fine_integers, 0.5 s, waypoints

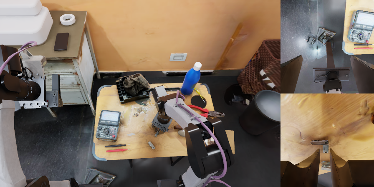R 251 -134 20, 0 0 -100, -57 -82 0, 17. L 278 267 304, 46 -3 -89, -1 -100 3, 87. Camera -7 -30 847, 49 -3 -87, -5 -100 1
25120,-13433,2044,-29978,9310,-54,1670,27843,26651,30366,30273,-29,7324,8700

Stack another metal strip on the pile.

24990,-13520,1263,-29979,9301,79,1642,27840,26642,30385,30268,-35,7337,8700
